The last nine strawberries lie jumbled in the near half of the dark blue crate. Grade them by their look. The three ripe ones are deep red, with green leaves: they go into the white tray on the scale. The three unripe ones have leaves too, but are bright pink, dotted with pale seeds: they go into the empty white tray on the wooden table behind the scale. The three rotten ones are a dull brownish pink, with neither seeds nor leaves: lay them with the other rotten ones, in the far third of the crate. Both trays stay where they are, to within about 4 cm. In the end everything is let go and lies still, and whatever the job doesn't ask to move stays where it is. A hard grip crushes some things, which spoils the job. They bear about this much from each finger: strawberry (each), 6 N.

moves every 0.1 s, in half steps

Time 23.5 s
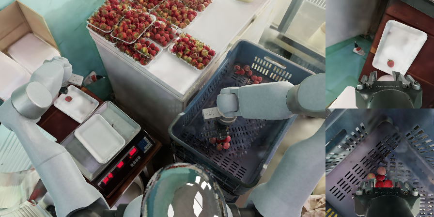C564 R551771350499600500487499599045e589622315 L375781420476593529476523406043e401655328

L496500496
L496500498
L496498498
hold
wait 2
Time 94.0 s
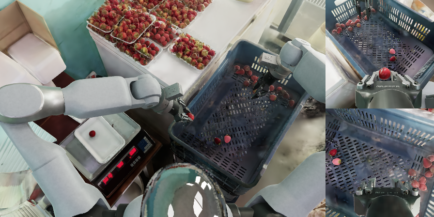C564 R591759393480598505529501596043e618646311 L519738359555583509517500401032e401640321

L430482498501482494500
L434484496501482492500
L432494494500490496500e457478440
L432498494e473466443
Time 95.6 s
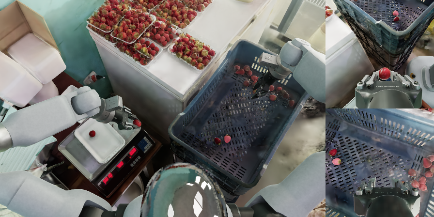C564 R591759393480598505529501596043e618646311 L466751358548587513512508401032e376641291

L435532506504504504500
L435530504503504506500
L435530504503504506500
L435530504502504504500
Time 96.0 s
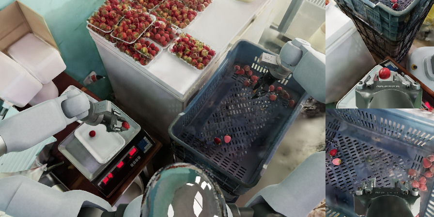C564 R591759393480598505529501596043e618646311 L453758358545588512508510401032e373644287

L436532502502504504500
L433532506503504506500
L435532504503504506500e480530478
L435532504503504506500e480532478
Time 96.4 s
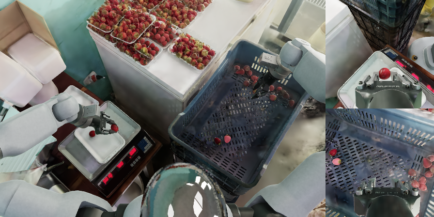C564 R591759393480598505529501596043e618646311 L440764358541590512503512401032e370648283

L440536503503506506500
L440538503503506506500
L444546503
L448554501
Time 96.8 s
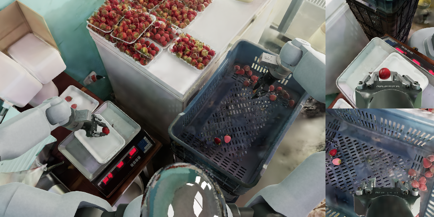C564 R591759393480598505529501596043e618646311 L431771358539591512498514401032e368652281

L460556502
L472558501
L486546501e497526514
L492534501e497522512
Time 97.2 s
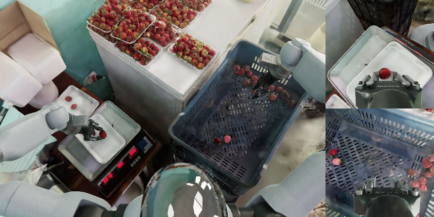C564 R591759393480598505529501596043e618646311 L425783357539591512499514401032e368656284

L497516506500500500513
L498506504500500500513
L497500506502500500509
hold
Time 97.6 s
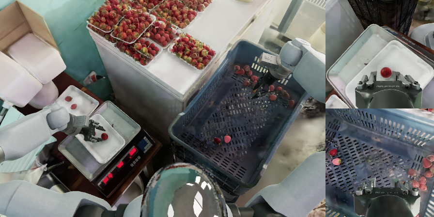C564 R591759393480598505529501596043e618646311 L425784358539591512499514401043e368657285

hold
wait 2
L496482500
L492462497
L494448495
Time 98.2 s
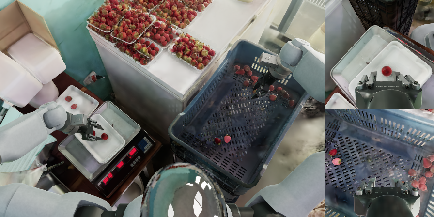C564 R591759393480598505529501596044e618646311 L424779358539591513499514401043e366657281

L496446496
L502442496
L505440494e489506461
L505464494e492510475
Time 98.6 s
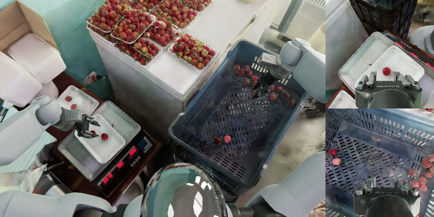C564 R591759393480598505529501596044e618646311 L423768358539591513499514401043e365656274

L504490498
L502502496
L502502496
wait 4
L526490498
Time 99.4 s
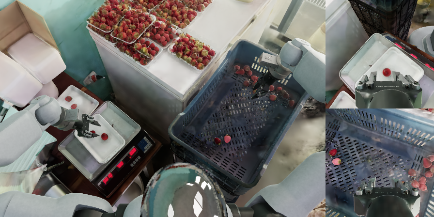C564 R591759393480598505529501596044e618646311 L424767357539591513499514401043e365656274

L552480499498502500500
L568474498
L567476496498504502500
L567478494
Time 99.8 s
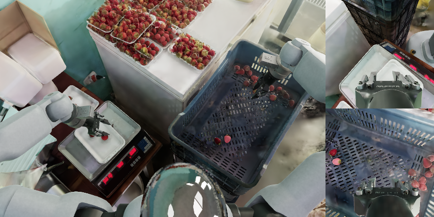C564 R591759393480598505529501596044e618646311 L437762357539591511498513401043e368651279

L567476496498506500500
L567478494
L564476498498504500500e517486534
L565476496e517488534
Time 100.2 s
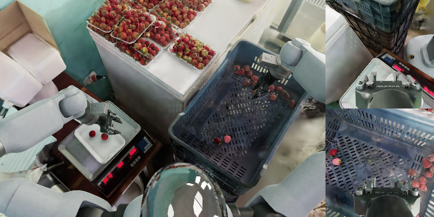C564 R591759393480598505529501596044e618646311 L450757356540591509496511401043e372647286

L567476496498504500500
L567476496
L564476498498504502500
L564476498
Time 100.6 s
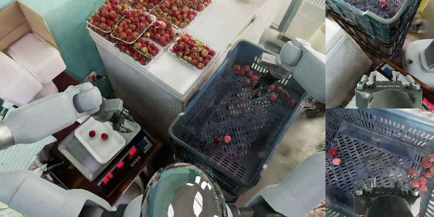C564 R591759393480598505529501596044e618646311 L463752356539592506494509401043e378642294

L564476498500504500500e531482537
L565478496498506500500
L564478498
L564476504
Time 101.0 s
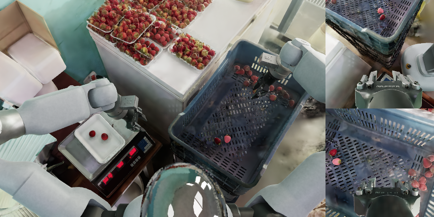C564 R591759393480598505529501596044e618646311 L477748355540592504491508401043e385637301

L564474502500502500500
L564474502498504500500
L562476504e555466531
L562476504500502500500e560462529
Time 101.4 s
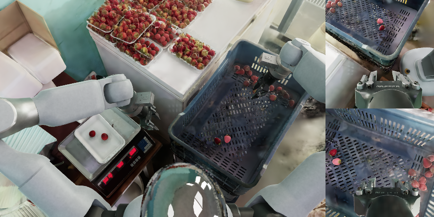C564 R591759393480598505529501596044e618646311 L490743354540592501490506401043e394632308

L562476504500504502500
L566478506
L568482506500504500500
L568490504e568474528
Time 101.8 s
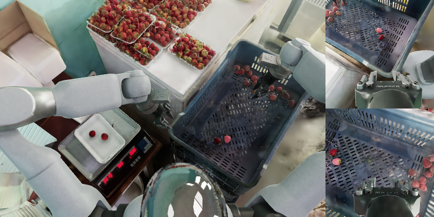C564 R591759393480598505529501596044e618646311 L504739353539592500487505401043e405627314

L568494504498502500500e574474527
L566502506498504500500
L568508508
L566520506498502500500e569500532
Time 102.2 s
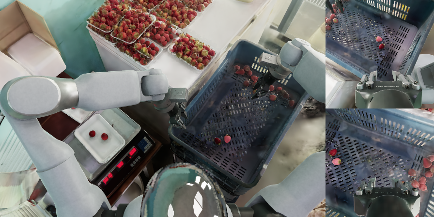C564 R591759393480598505529501596044e618646311 L517741353539592497485503401043e419625320

L564526504e572502530
L556536507500502500500
L554542505498504500500
L552546503
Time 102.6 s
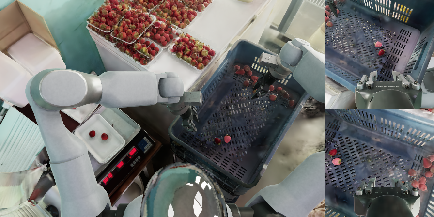C564 R591759393480598505529501596044e618646311 L529749353539592495483502402043e431628327

L552546505500502498500
L548548502498502500500
L546550502498502500500
L530530505e514540525
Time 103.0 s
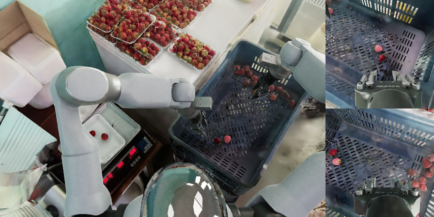C564 R591759393480598505529501596044e618646311 L537759353538592493481501402043e440635333

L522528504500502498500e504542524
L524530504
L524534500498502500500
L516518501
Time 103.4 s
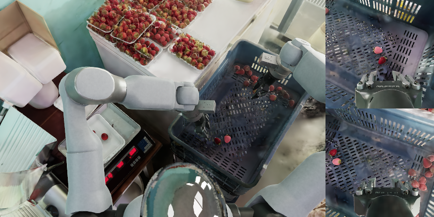C564 R591759393480598505529501596044e618646311 L541764352539592492479500402043e442642337

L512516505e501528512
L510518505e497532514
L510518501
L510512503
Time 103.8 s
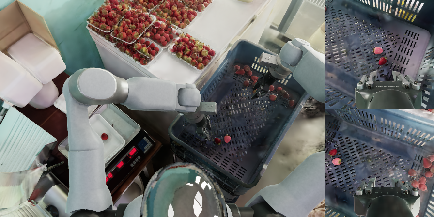C564 R591759393480598505529501596044e618646311 L543768352539592491479500402043e443646339

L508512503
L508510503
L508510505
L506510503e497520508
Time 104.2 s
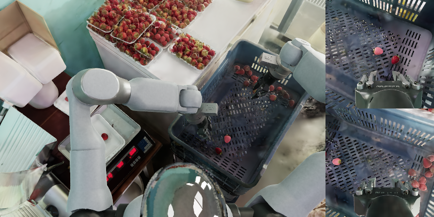C564 R591759393480598505529501596044e618646311 L544770352539592491479500402043e444648340

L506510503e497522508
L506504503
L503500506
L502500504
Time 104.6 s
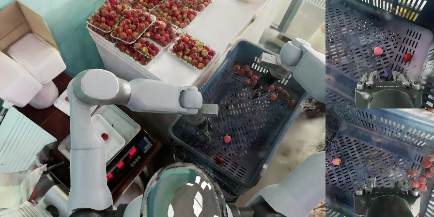C564 R591759393480598505529501596044e618646311 L544771352539592491479500402043e443650341

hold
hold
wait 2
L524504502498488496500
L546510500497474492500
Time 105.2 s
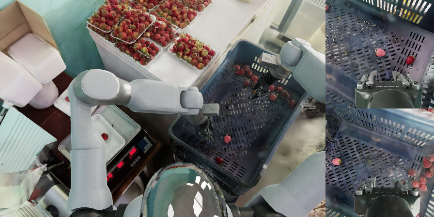C564 R591759393480598505529501596044e618646311 L548772353541591494486500401043e444653341

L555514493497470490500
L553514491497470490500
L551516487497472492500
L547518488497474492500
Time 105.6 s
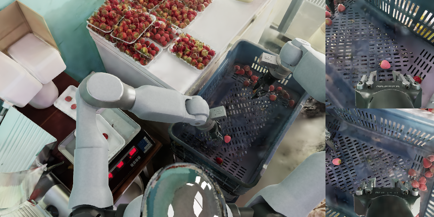C564 R591759393480598505529501596044e618646311 L558775353548588503509499400043e445661344

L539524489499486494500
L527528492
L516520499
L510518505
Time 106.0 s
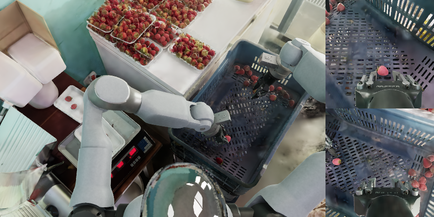C564 R591759393480598505529501596044e618646311 L563779352549587504512498401043e449666345

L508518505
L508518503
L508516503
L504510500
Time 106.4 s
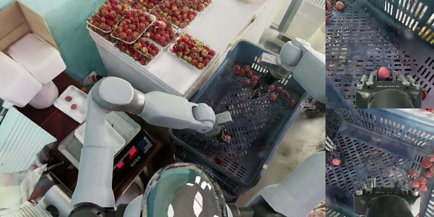C564 R591759393480598505529501596044e618646311 L565782352549587504512498401043e451669345

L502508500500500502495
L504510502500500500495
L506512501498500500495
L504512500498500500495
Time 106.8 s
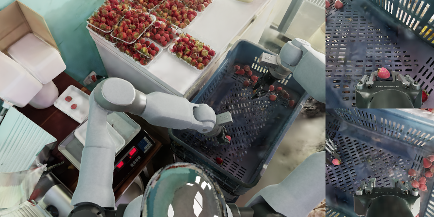C564 R591759393480598505529501596044e618646311 L566784352549587504512498401038e452670345

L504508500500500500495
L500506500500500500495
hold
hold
